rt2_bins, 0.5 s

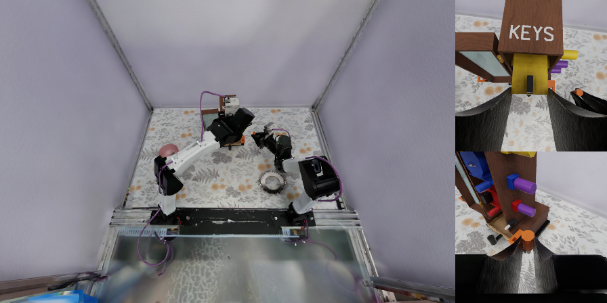R 406 -124 160, 76 65 0, 65 -76 -1, 17. L 382 6 290, 90 11 -43, 12 -99 1, 52. Camera -173 -1 957, 51 2 -86, 1 -100 -2

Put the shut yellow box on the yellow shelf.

0 128 128 128 128 128 128 255 139 129 126 129 129 128 222
